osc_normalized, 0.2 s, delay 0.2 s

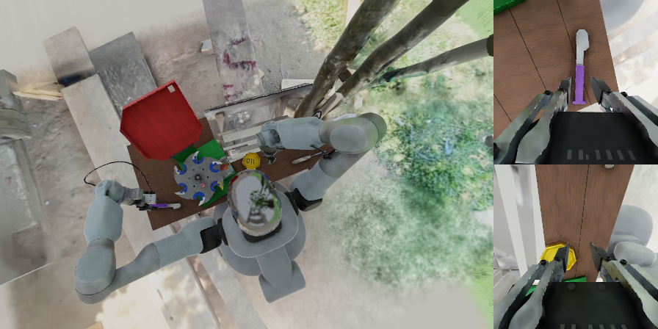R 221 -167 503, -17 2 -99, -98 -9 17, 38. L 219 448 485, -26 -21 -94, -92 34 18, 36. Camera 51 23 1626, 17 -7 -98, -37 -93 0

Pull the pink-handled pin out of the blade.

[0.018, 0.102, 0.030, 0.066, -0.014, 0.013, 0.07, 0.000, 0.000, 0.000, 0.000, 0.000, 0.000, 0.22]
